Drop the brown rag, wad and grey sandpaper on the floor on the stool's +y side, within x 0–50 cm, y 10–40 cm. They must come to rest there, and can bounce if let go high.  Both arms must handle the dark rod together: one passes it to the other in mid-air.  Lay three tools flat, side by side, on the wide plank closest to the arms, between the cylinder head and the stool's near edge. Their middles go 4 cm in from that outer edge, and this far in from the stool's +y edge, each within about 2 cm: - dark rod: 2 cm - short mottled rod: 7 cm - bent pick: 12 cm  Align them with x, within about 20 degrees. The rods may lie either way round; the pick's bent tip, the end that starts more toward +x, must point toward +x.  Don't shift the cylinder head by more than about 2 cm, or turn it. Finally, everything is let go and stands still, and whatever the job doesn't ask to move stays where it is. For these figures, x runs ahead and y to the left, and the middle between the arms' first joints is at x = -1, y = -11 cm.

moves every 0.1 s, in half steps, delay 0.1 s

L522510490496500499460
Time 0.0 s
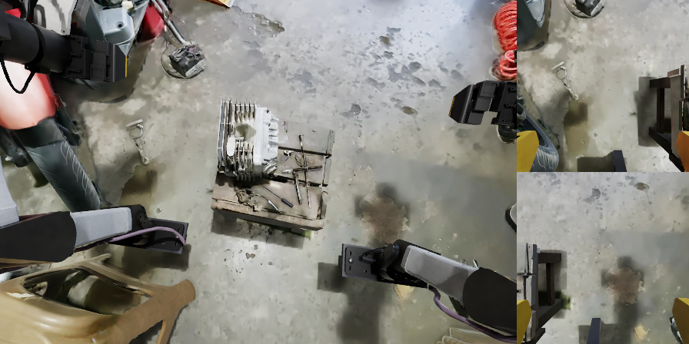C574 R603608306506588548598502483094 L425602334506587549599502484094

L542522482493498496460
L576542458484496497467
L594550439482490498484
L599556416485484501492
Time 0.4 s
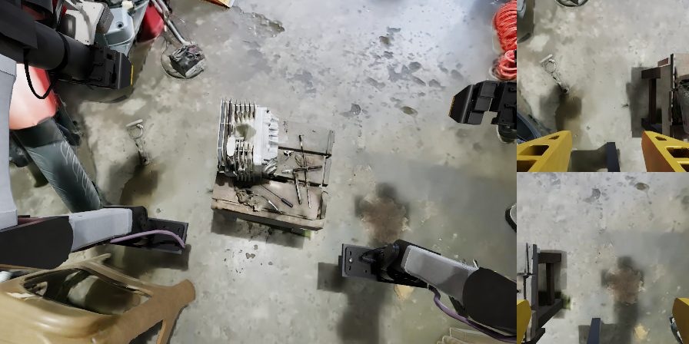C574 R603608306506588548598502483094 L435608330509591541598500479043

L589562404487478505500
L570564396494474509500
L556564395500470512500
L535562399510470512500
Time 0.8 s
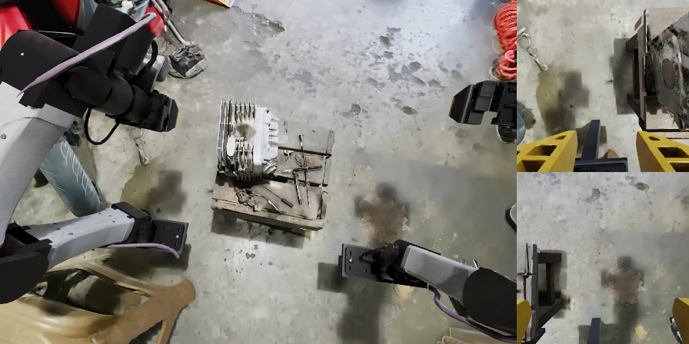C574 R603608306506588548598502483094 L454620313506595531597502477039

L521560408520470510500
L513558423530472504500
L513556435537474497500
L531554449544478484500
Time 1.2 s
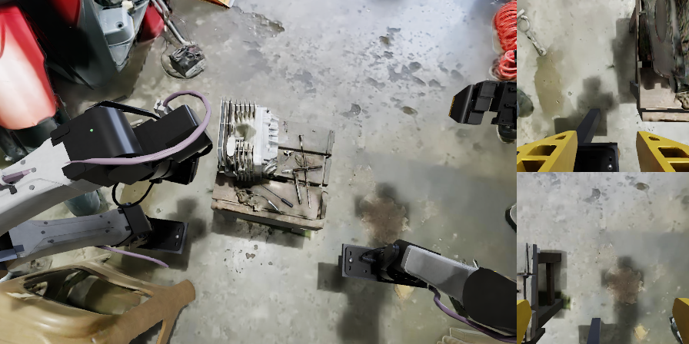C574 R603608306506588548598502483094 L460632294497593536597512477039

L548554457550480473500
L577554461546482462500
L604556462539484457500
L620560473530484463500
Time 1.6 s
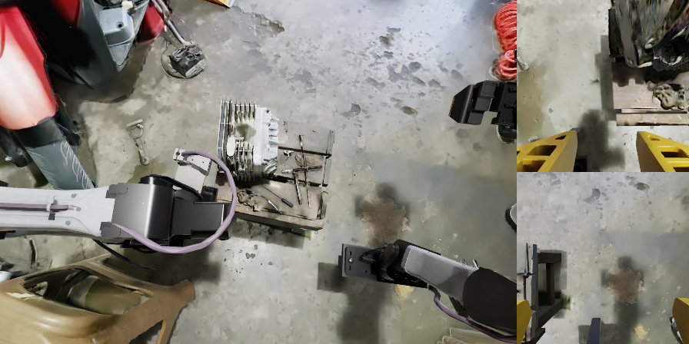C574 R603608306506588548598502483094 L471644282508584553597505478039

L622562480522484472500
L609566487516488481500
L602566488513492484500
L584556490513496488500
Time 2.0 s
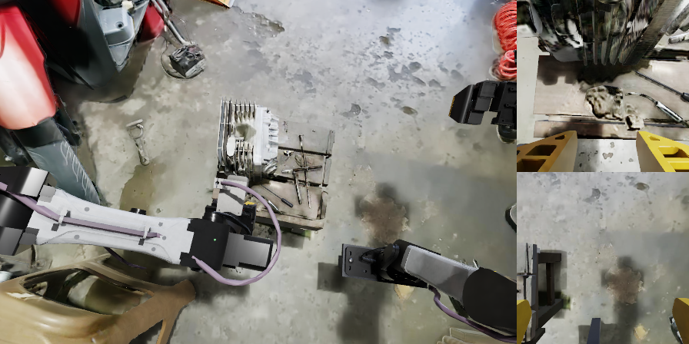C574 R603609306506588548598502483094 L491658277515578561598494483039

L569550491512498492500
L542536496511500498500
L522524500510500502500
L514506501508500500500
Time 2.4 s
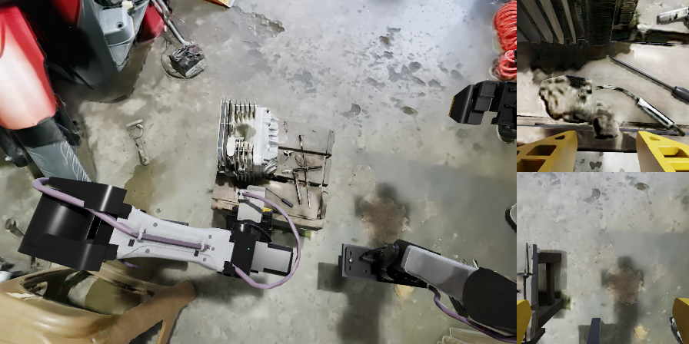C574 R603609306506588548598502483094 L499670275514576563599495484039

L518494500507500495500
L518488500506500493500
L520486500506500491500
L518486500506500491500
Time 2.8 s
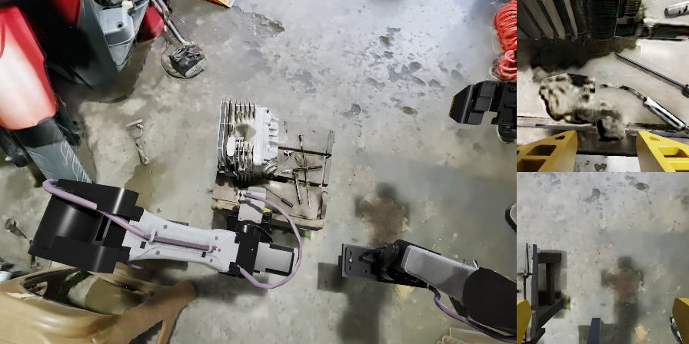C574 R603609306506588548598502483094 L499671276512576564599498484039

L518486500506500493500
L518486500506500493500
L518486500506500493500
L518486500506500493500
L516486499506500493500
L516486499506500493500
L516486499506500493500
L518486500506500493500
L516486499506500493500
L515490499505502495500
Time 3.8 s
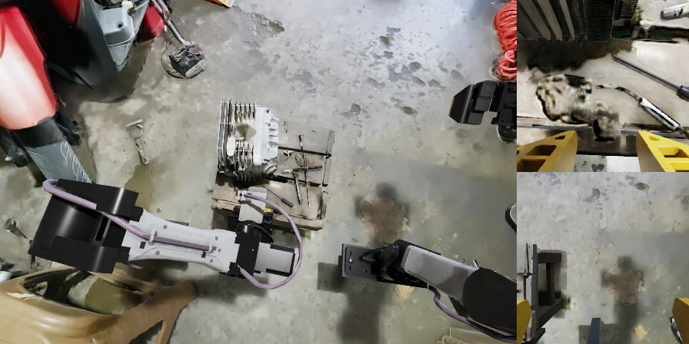C574 R603609306506588548598502483094 L500671276513576564599496484039

L510492500505502497500
L510492500
L510492500
L510492500
L510492500
L510492500
L508494500
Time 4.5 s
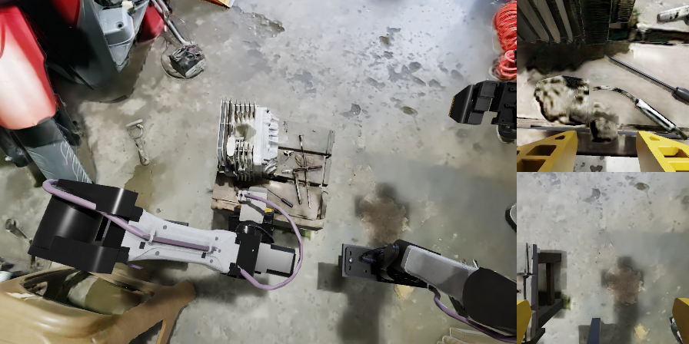C574 R603609306506588548598502483094 L500670276514575565599496484039

L506496499
hold
hold
hold
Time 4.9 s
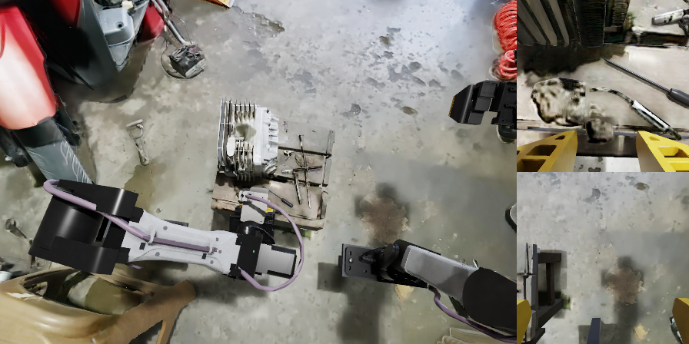C574 R603609306506588548598502483094 L501670276514574565599495484039

hold
L502506502
L499510506502500502500
L496516509501500506500
L494516511500500508500
L492518511500502508500
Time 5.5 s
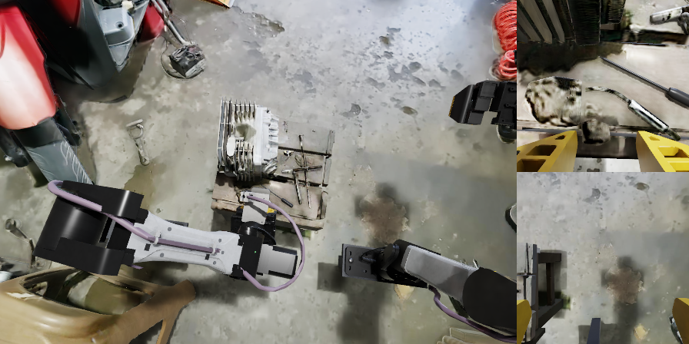C574 R603609306506588548598502483094 L502671275514574566599496483039

L490518508500502510500
L486518509502500511500
L484520509502500513500
L484520509502500513500
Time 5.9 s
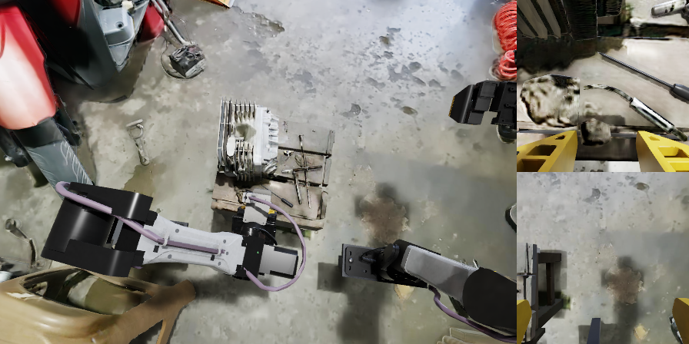C574 R603609306506588548598502483094 L502673275513574566598498482039

L486518509500500510500
L486518509500498510500
L484520509502498511500
L484520509500498510500
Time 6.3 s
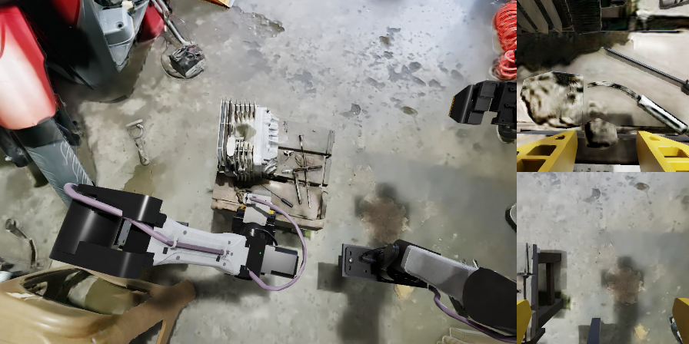C574 R603609306506588548598502483094 L501675276511574567598502482039

L500500500500500500500
L500500500
hold
hold
L497500504500498500469
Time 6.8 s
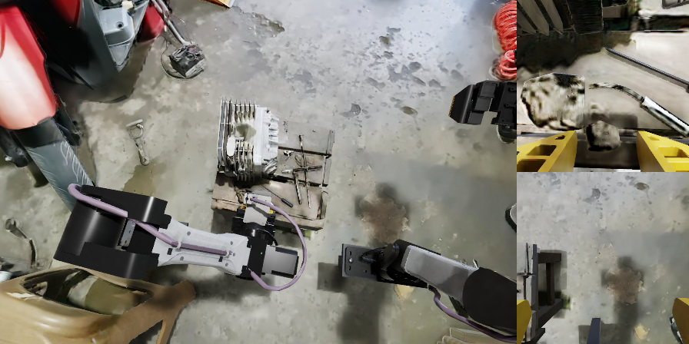C574 R603609306506588548598502483094 L501676276510573568598503482039

L497500504500498500468
L497500504500498500486
L499500504500498500488
L499500504500498500488
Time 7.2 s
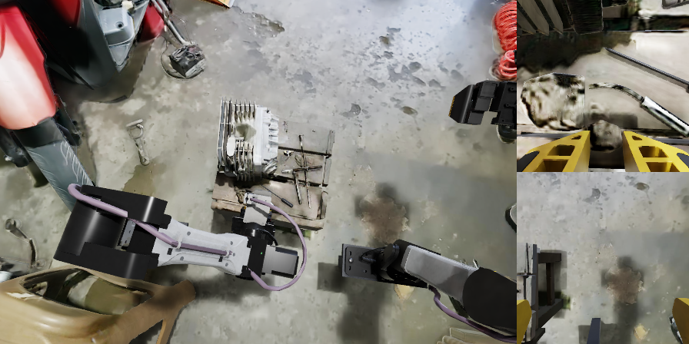C574 R603609306506588548598502483094 L501676276510573568598503482020

L500500502500500500488
hold
hold
L497502504
L497502504
L497502504
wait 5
L496500501
L496502501
hold
L496500501
L496500501
L496502501
L496502501
L496500501
L496502501
L496502501
L496500501
L496502501
L496502501
L496500501
L496500501
L504476499498500491490
L513452496496500481490
L477422503496502481490
L437402510499502485490
L386416520502504498490
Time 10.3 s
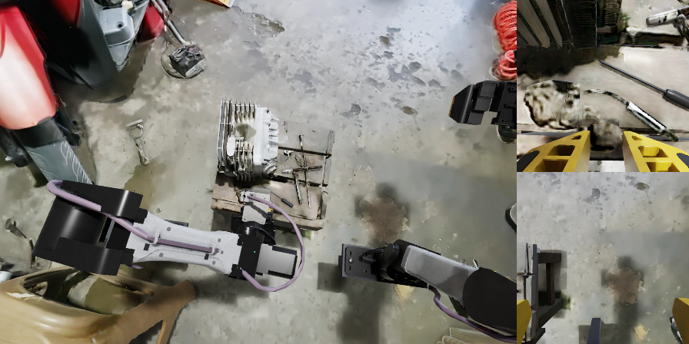C574 R603609306506588548598502483094 L500668276516573566598495482020

L364436528505504505490
L353470542503502515490
L357492553498498520490
L372522566486488528490
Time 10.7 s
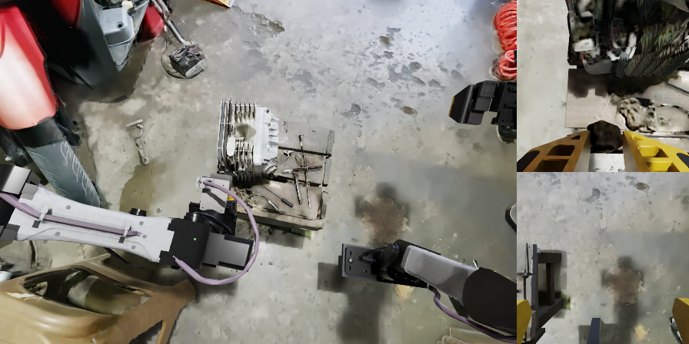C574 R603609306506588548598502483094 L478657282514573567598498482020

L383542572475482534490
L405554565465484532490
L423556556458490526490
L438552553458496516490
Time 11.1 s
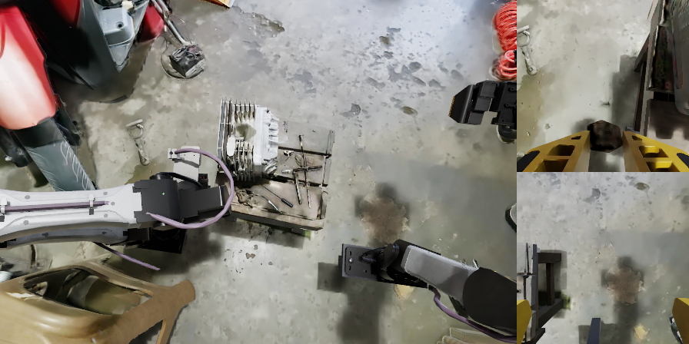C574 R603609306506588548598502483094 L459662298491581558600509503020

L443550552457500510490
L440550555461504502490
L439546559466508497490
L432542566473512492490
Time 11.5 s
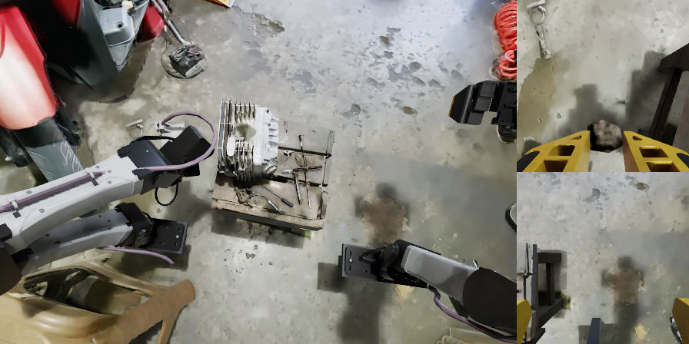C574 R603609306506588548598502483094 L447667313485588544599509514020

L426540573478514489490
L417540579486514489490
L415536589492516488490
L415536597498518489490
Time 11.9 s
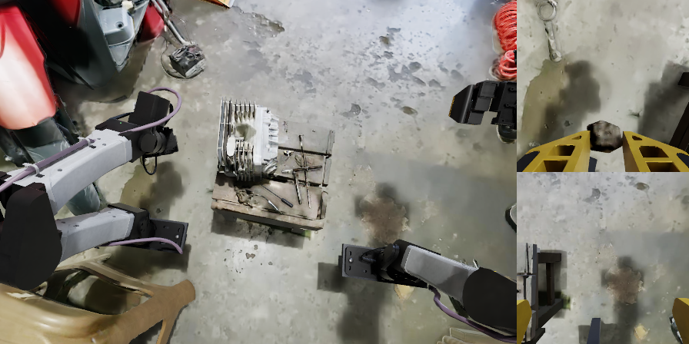C574 R603609306506588548598502483094 L432674326486592537598507519020

L416540603502518490490
L425562597500518490490
L432578594500516490490
L456604587496514491490
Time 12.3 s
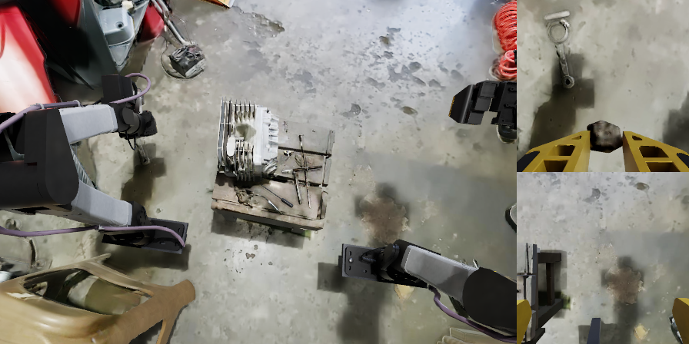C574 R603609306506588548598502483094 L415684343488592537598505519020

L476620581494512491490
L499634565492510490490
L508640553492508490490
L513646535492506490490
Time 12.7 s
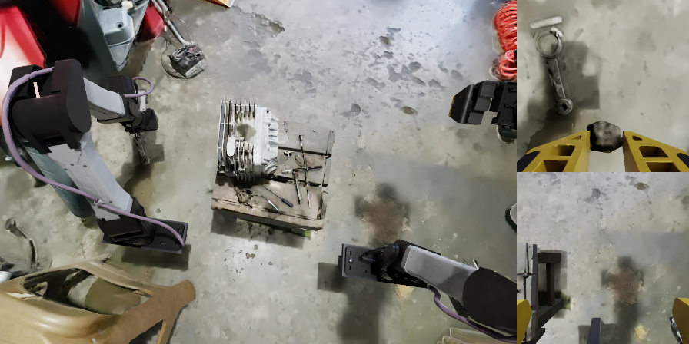C574 R603609306506588548598502483094 L409706355490594533599505516020

L518650524494504491490
L519644508494504491490
L523638497492502490490
L524614491494502491490
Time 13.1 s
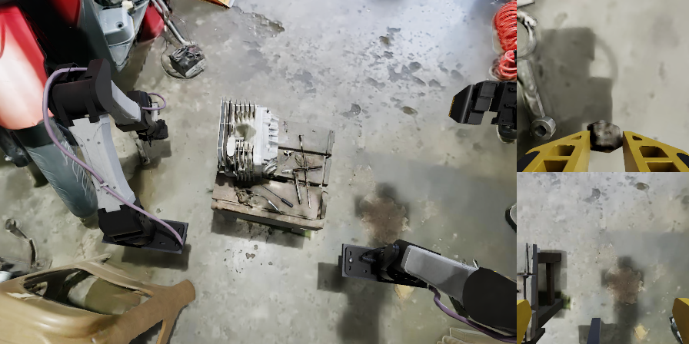C574 R603609306506588548598502483094 L408732358491595529599505515020

L527594489498502491490
L526566493499502494490
L526550495499502494490
L520526500500500492490
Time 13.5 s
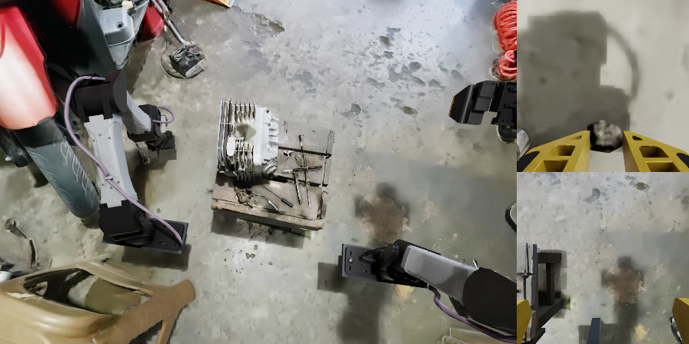C574 R603609306506588548598502483094 L410748355492596526599504514020

L518512504502500492490
L517504507502500492490
L517504506502500492490
L518504504502500492490
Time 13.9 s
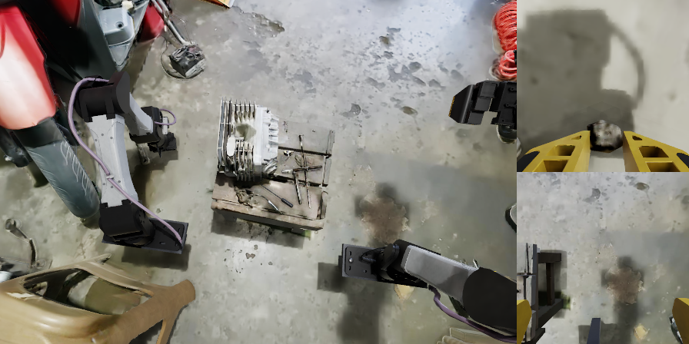C574 R603609306506588548598502483094 L410749355492596526599504513020

L518506502500500492490
L518506502500500492490
L518506502500500492490
L517506497500500492490
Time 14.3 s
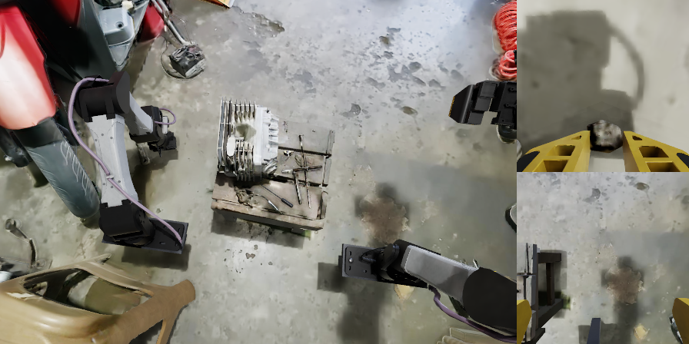C574 R603609306506588548598502483094 L410749355492596526599504513020

L517506497500500492490
L519506498500500492490
L517506497500500492490
L517506495500500492490
L517506495500500492490
L517506495500500492490
L517506495500500492490
L517506495500500492490
L515506495499500494490
L513504496
L511502498
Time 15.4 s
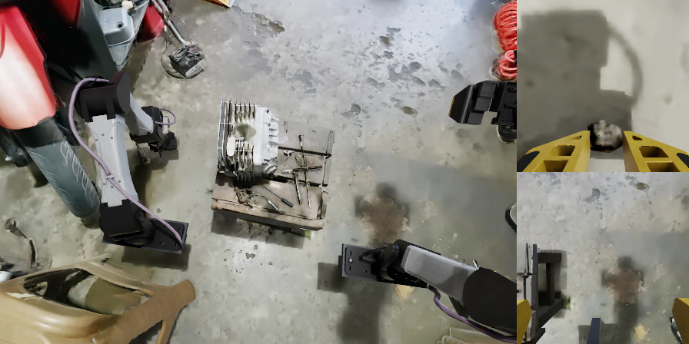C574 R603609306506588548598502483094 L411750355494596526599503514020

L506502499
L504502499
L504502499
L504500499
L504500499
R500500500500500500460 L504500499500500498540
R500500500500500500460 L504500499500500498540
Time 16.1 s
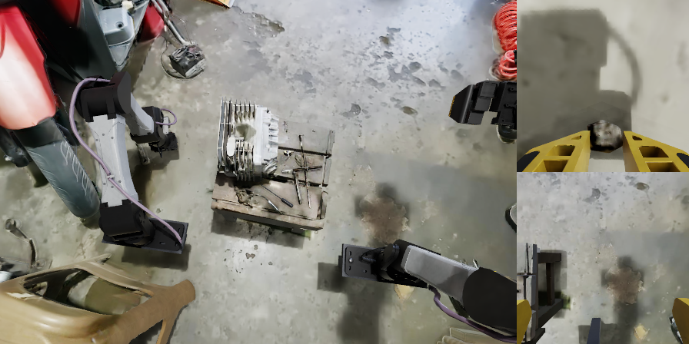C574 R603609306506588548598502483084 L412750355494596526599502514028

R500500500500500500460 L501476504500502498534
R500500500500500500475 L496450509502504498511
R494506507500494500487 L491400516504506499505
R489512512500488500500 L482350537512510500500
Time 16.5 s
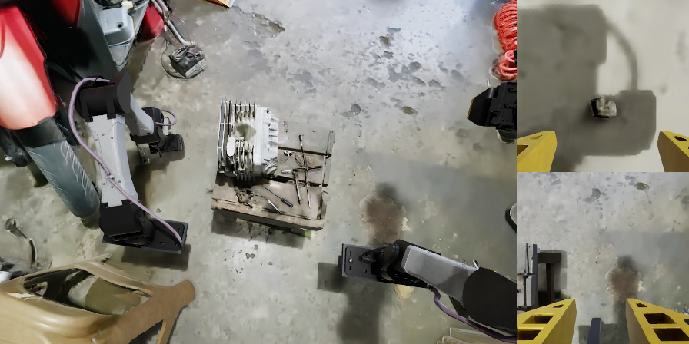C574 R603609306506588548598502483031 L412749352496597523599501513069

R483522521500480502500 L476314548520514502500
R474528529500472502500 L472306539524516503500
R462538537499462504500 L473314505520516502500
R453544541499456504500 L479322482518518504500
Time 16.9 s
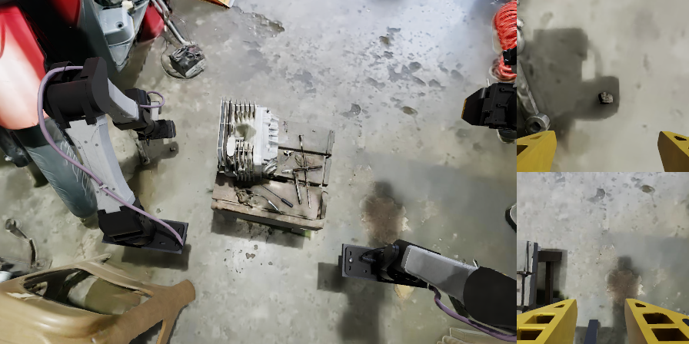C574 R602612309503588548600502490031 L411722357497595530600500508069

R445550542501448504500 L500332459514518503500
R441552541503444505500 L521340447514518503500
R435556538503442507500 L554366433507518504500
R432556535503440507500 L581390424504516503500
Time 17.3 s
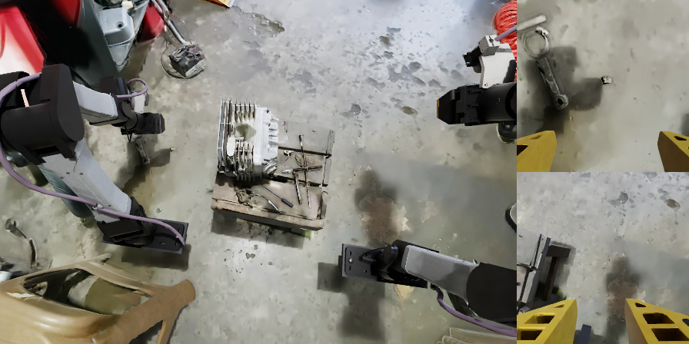C574 R595620315490587548599503514031 L412696349499594534600500502069

R427556530505440507500 L608422412497516505500
R425556526507440507500 L611442404493508507500
R425554519509440508500 L603460394491500513500
R423556517509440508500 L594470390493494517500
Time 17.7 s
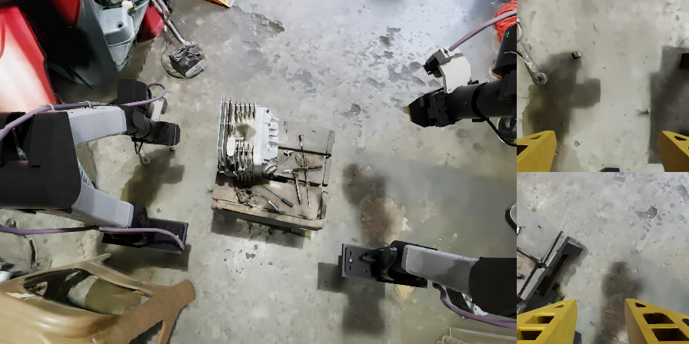C574 R585631321474586544590505544031 L435683331503596528599501486069

R422556511509440508500 L577478383498490522500
R421554507510440510500 L562482384503486525500
R420554500512440511500 L540482394515486527500
R419552496512440513500 L523480407525484528500
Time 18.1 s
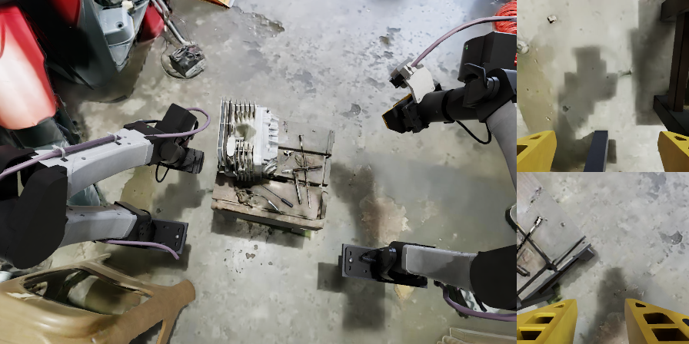C574 R576639324461583539576505565031 L449681311494597522597511479069

R419552488514442513500 L507474424538486524500
R421552486514442513500 L502470437547488518500
R421550478516442513500 L506466450558496506500
R421550476515442515500 L505460464564498495500
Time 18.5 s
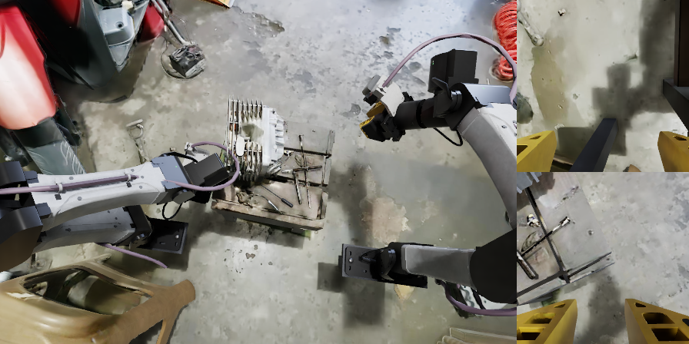C574 R565648323448579532555503583031 L455678294482592535593527474069

R421548468517442516500 L515452476568504477500
R421546466517444518500 L526448483570510465500
R425542458517446518500 L547442479566518444500
R429542455516448520500 L562440474561526431500
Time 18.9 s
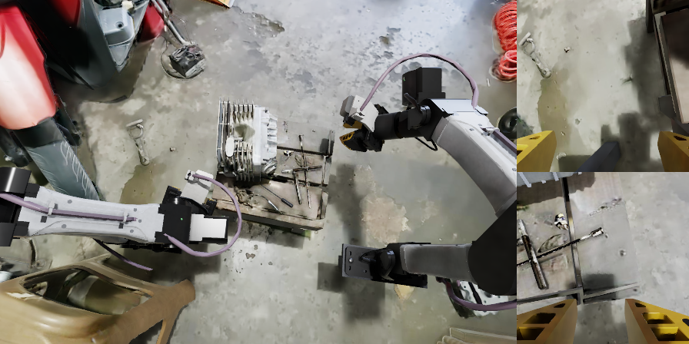C574 R555657320436574522530498595031 L459673284495579561590530469069

R436538454516452520500 L589444463547528418500
R440536453514454519500 L607450454536528411500
R448530455513460519500 L609464475528516430500
R453528458511464518500 L596474501526504450500
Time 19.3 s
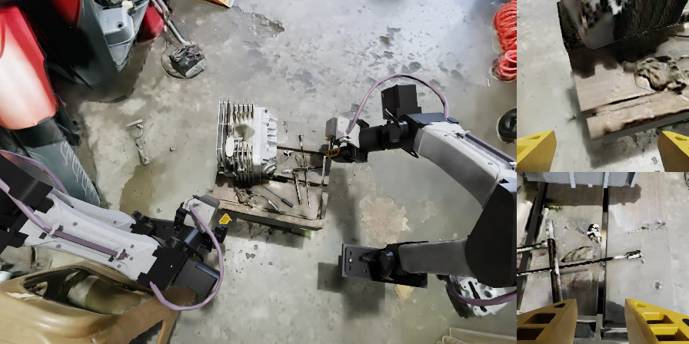C574 R546665314428568512509492599031 L475668273537560571589499455069

R463526462507470516500 L578480526528496473500
R466524465501476515500 L565484540531494486500
R477522473498482512500 L552484543531494496500
R482522480492488509500 L540484543530494502500
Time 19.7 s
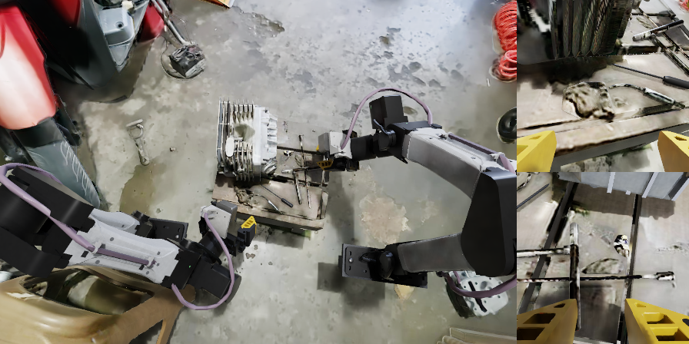C574 R541670309423564504496489599031 L490668273549547574587479456069

R487518485493492507500 L519494537528494512500
R488514487493494507500 L506502530525496517500
R490506490496496507500 L502496521520498512500
R489502492498496508500 L503486515514498503500
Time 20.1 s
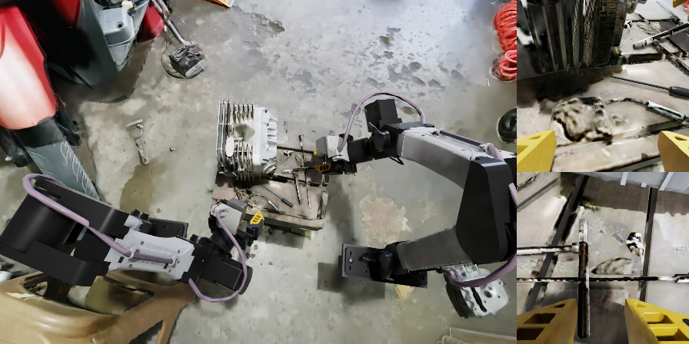C574 R541673308423564500494493600031 L493671276545543578589488455069

R489498492499496506500 L504480513512496500500
R489498492499496506500 L501482515510496500500
R491498492499496506500 L501482515511496498500
R491498492499496506500 L501482515511496498500
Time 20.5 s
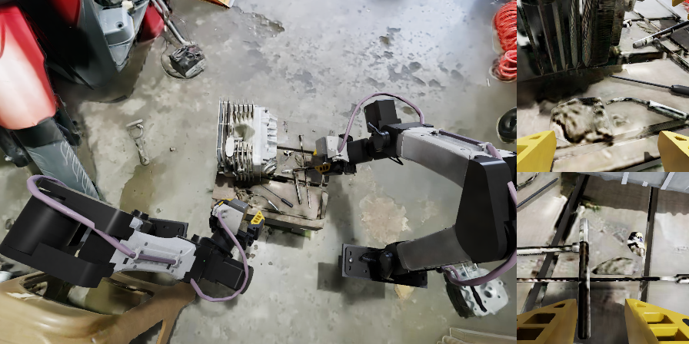C574 R541674308423564500494493600031 L493672276545542579588490455069

R491498492499496506500 L501482515510496500500
R491498492499496506500 L499482514510496500500
R491498492499498506500 L499482514510496500500
R491498492497498505500 L499482514510496500500
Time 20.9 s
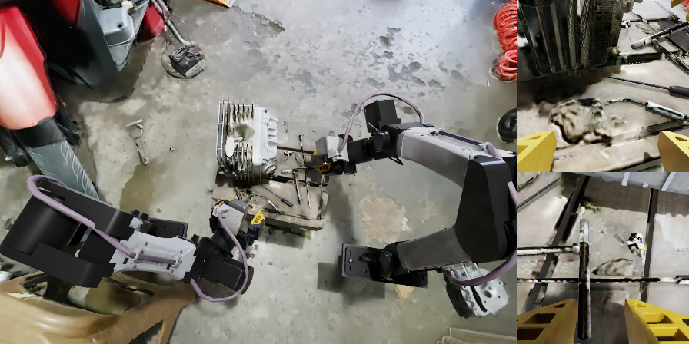C574 R540673308423563500493492599031 L493671276546542579588489454069

R491498494497498505500 L499484514510496500500
R493498494 L499482514510496500500
R493498494 L499482514510496500500
R493498496 L499482514510496500500
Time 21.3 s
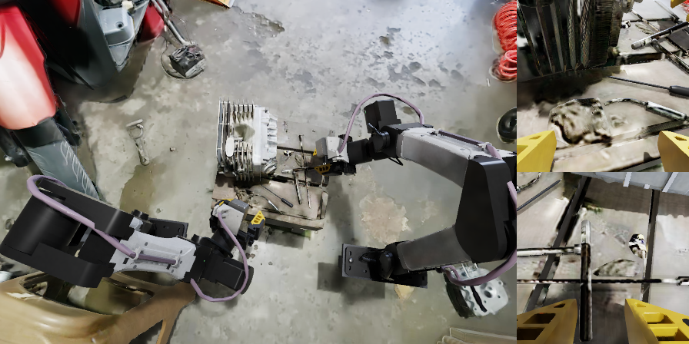C574 R540673307422563499493493600031 L493671276546542579588489454069

R493498494 L499482514510496500500
R493498496 L499484514508496500500
R493498496 L500486510508496500500
R493498494 L501488506
R493498496 L503488505
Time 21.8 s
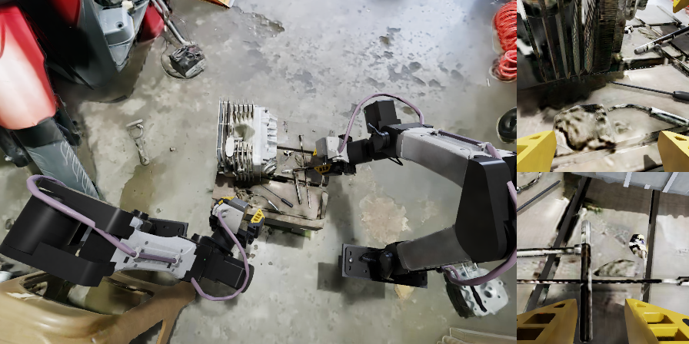C574 R540673307422563499493493600031 L493670278544540580589492455069

R493498496 L504490503
R493498496 L504492503
R493498494 L504492503
R493498496 L504492503
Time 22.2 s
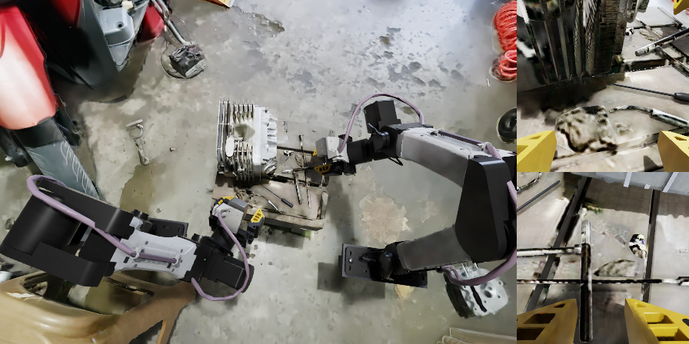C574 R540673307422563499493493600031 L493670278544539581589492455069

R495498497 L504492503
R495500497 L504492503
R495498497 L504492503
R496498497 L504492503
R496498497 L504492503
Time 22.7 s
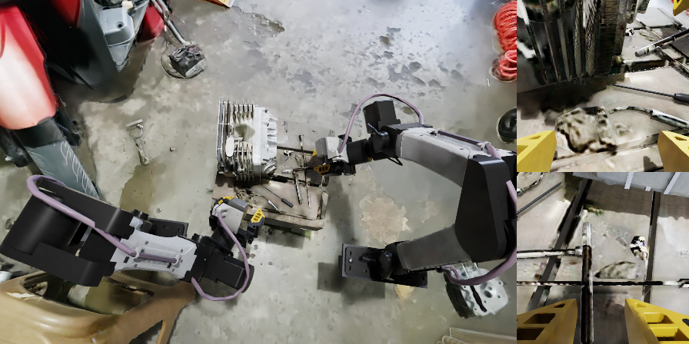C574 R540673307422562499493493600031 L493670278544539581589492455069

R496500497 L502494502
R496500497
R496498497
R496498497
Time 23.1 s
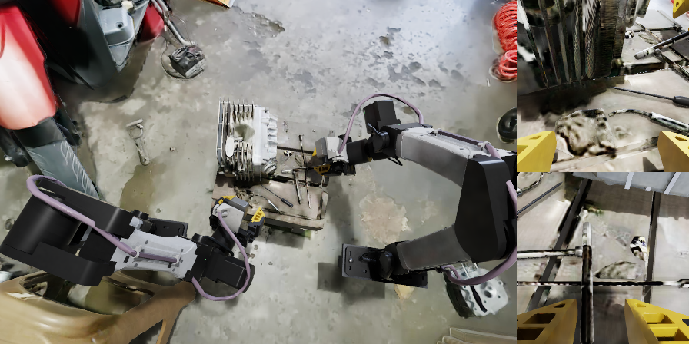C574 R540673307422562499493493600031 L493670278544538581589492456069

R492504498497500504500
R490508500493500503500
R490510500493500503500
R492510500491500502500
R494508501493502503500
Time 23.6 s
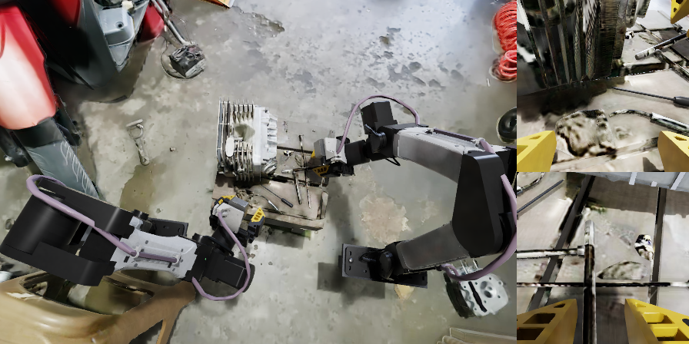C574 R539675306422562497492496600031 L493670278544538581589492456069

R494506501493502503500
R494506501493502503500
R494510499493500503500
R496510499493500503500
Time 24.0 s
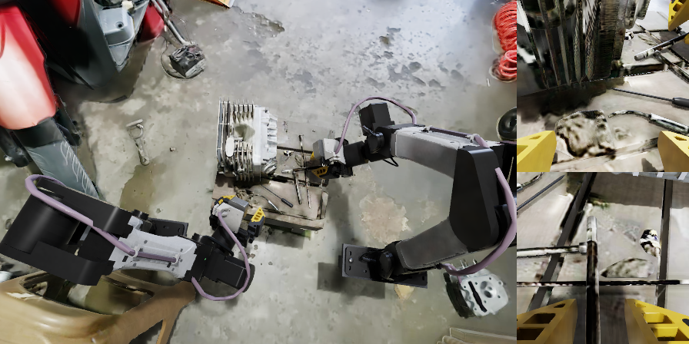C574 R539677306422562495493499600031 L493669278544538581589492456069

R496510499494500501500
R496508499494500501500
R496508501
R496510501494500501500
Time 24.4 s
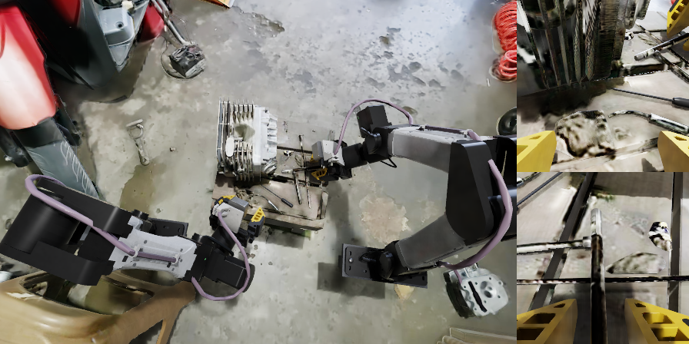C574 R539680304422562492493503600031 L493669278544538581589492456069

R496510499494500501500
R496510499
R498516500494500499500
R500520498493500496500
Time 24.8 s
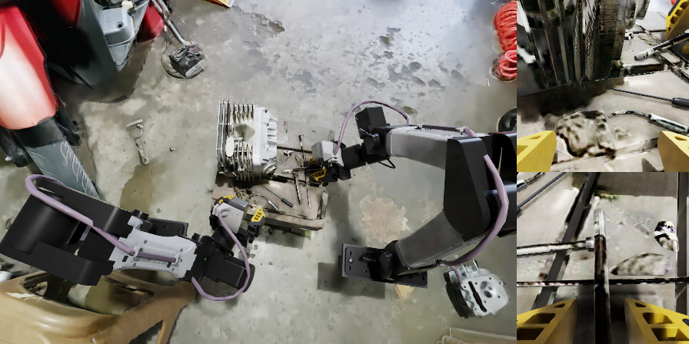C574 R538681304420560491492505600031 L493669278544538581589491456069

R500500500500500500500
R500500500500500500500
hold
hold
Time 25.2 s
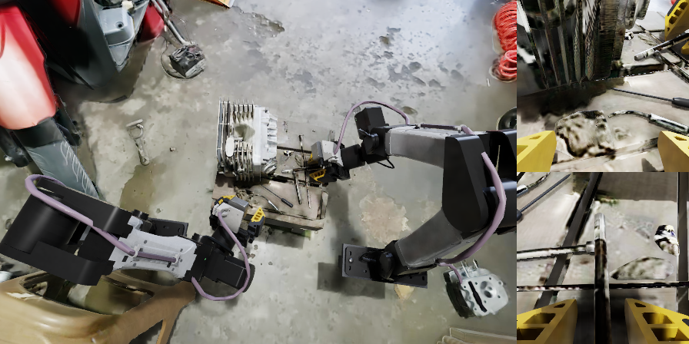C574 R538681304420559490492506600031 L493669278544538581589491456069

R500500500500500498469 L497508505500502502500
R502502500500500498469 L496516511501502506500
R500500500500500498491 L488524518504504513500
R500500500500500500493 L476534520504504521500
